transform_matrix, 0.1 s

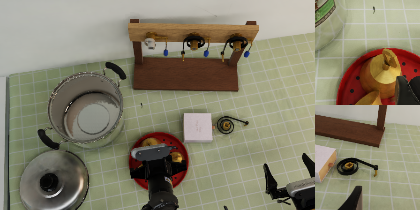R 172 -289 153, 94 5 -34, 9 -99 8, 100. L 254 51 139, 68 -5 -73, -1 -100 5, 26. Camera 95 74 987, 33 -5 -94, -15 -99 0
right matrix: 0.338 0.087 0.937 0.172 0.105 -0.993 0.054 -0.289 0.935 0.080 -0.344 0.153; gripper: 0.100
left matrix: 0.734 -0.012 0.679 0.254 0.027 -0.999 -0.047 0.051 0.679 0.053 -0.733 0.139; gripper: 0.026

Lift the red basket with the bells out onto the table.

right matrix: 0.337 0.087 0.937 0.172 0.106 -0.993 0.054 -0.289 0.935 0.081 -0.344 0.153
left matrix: 0.713 0.005 0.701 0.258 0.004 -1.000 0.003 0.061 0.701 0.001 -0.713 0.134; gripper: 0.048
